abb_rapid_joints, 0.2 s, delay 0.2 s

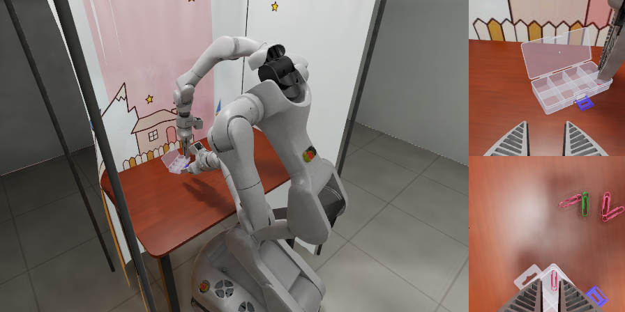R joints 62 1 -156 -76 -72 32 -24, 541 -90 42, 4 4 -100, -93 37 -2, 17. L joints 81 7 33 -142 -10 57 35, 420 27 68, 78 -10 -62, -12 -99 0, 37. Base. Camera -452 791 923, 50 -66 -56, -80 -60 0
T_ROB_R: MoveAbsJ [61.9,1.4,-156.1,-75.6,-72.4,32.4,-24.4], vmax, fine, tool0;
T_ROB_R: g_MoveTo 16.7;
T_ROB_L: MoveAbsJ [80.8,6.5,32.7,-142.3,-10.1,56.6,34.6], vmax, fine, tool0;
T_ROB_L: g_MoveTo 36.9;
Set_base [0.0,0.0,0.0];

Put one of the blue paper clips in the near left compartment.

T_ROB_R: MoveAbsJ [64.6,-0.9,-156.7,-81.1,-71.6,31.4,-22.3], vmax, fine, tool0;
T_ROB_R: g_MoveTo 38.0;
T_ROB_L: g_MoveTo 38.3;
